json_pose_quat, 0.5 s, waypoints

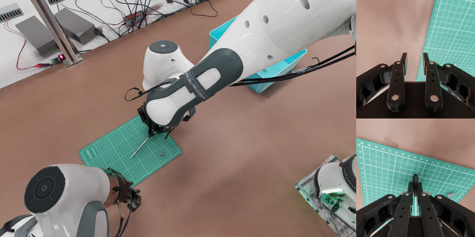R 484 -115 31, -8 25 -97, -95 -31 0, 9. L 339 32 69, 5 -28 -96, 98 19 0, 28. Camera 153 -4 764, 39 -26 -88, -55 -84 0
{"right": {"position": [0.484, -0.115, 0.031], "rotation": [0.077, -0.802, 0.583, 0.105], "gripper": 0.009}, "left": {"position": [0.339, 0.032, 0.069], "rotation": [0.109, 0.631, 0.763, -0.091], "gripper": 0.028}}

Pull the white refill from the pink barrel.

{"right": {"gripper": 0.000}, "left": {"position": [0.449, -0.018, 0.063], "rotation": [0.105, 0.569, 0.812, -0.074]}}
